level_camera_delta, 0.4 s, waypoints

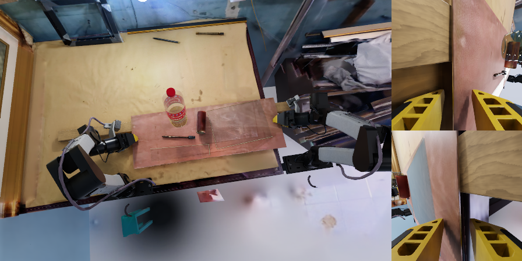R 369 947 290, -78 62 11, 62 78 3, 32. L -280 945 201, 72 61 33, 61 -78 12, 32. Camera 974, 0 97 25, 100 0 0

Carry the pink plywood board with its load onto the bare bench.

R499497500501500501480 L500498501500499500478
